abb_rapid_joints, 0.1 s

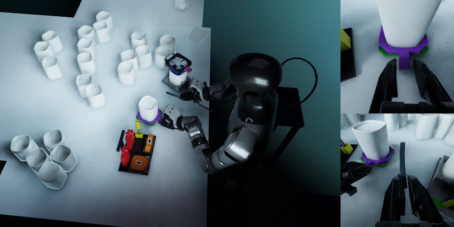R joints -1 -51 32 -27 49 7 -29, 283 -148 70, 89 19 -41, 21 -98 0, 9. L joints -32 8 -47 8 -41 24 51, 333 -33 16, 85 -15 -51, -16 -99 1, 27. Camera 58 608 1090, 20 -53 -83, -94 -35 0
T_ROB_R: MoveAbsJ [-1.2,-51.2,31.7,-26.8,48.6,7.0,-28.8], vmax, fine, tool0;
T_ROB_R: g_MoveTo 9.3;
T_ROB_L: MoveAbsJ [-32.0,8.2,-46.8,8.3,-41.5,23.5,50.9], vmax, fine, tool0;
T_ROB_L: g_MoveTo 26.5;

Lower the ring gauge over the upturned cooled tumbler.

T_ROB_R: g_MoveTo 0.0;
T_ROB_L: MoveAbsJ [-31.5,8.7,-46.8,5.5,-41.9,25.0,52.2], vmax, fine, tool0;
T_ROB_L: g_MoveTo 27.3;
